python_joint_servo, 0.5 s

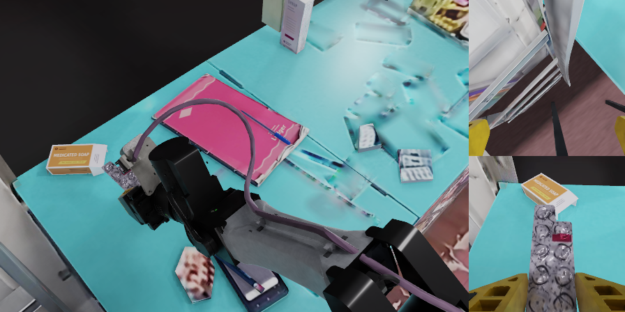R joints 39 130 92 6 -6 -3, 470 99 106, 59 62 -52, 73 -69 -1, 35. L joints 12 78 97 -84 6 11, 273 351 307, 43 -1 -90, -1 -100 1, 94. Camera 68 -33 698, 61 -4 -79, -7 -100 0
right.servo_j([0.688, 2.267, 1.611, 0.107, -0.110, -0.058])
right.gripper.move(0.035)
left.servo_j([0.206, 1.356, 1.694, -1.472, 0.099, 0.189])
left.gripper.move(0.094)

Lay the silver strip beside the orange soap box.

right.servo_j([0.761, 2.496, 2.024, -0.107, -0.034, -0.020])
right.gripper.move(0.029)
